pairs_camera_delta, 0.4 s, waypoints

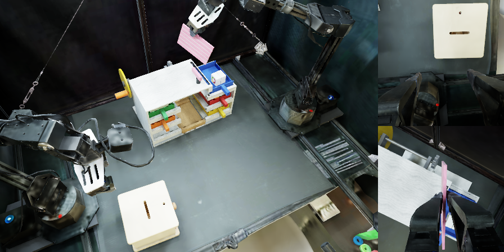R 14 -311 888, -44 27 86, 57 -65 50, 3. L -203 126 669, 24 49 84, 38 75 -54, 68. Camera 889, 0 -59 -80

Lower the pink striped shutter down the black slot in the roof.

R: position x=+31 y=+10 z=+34 rotation rx=-26.9 ry=+8.5 rz=+9.8 grip=-3 | L: position x=+1 y=+0 z=+0 rotation rx=+0.0 ry=+0.1 rz=-0.1 grip=+1
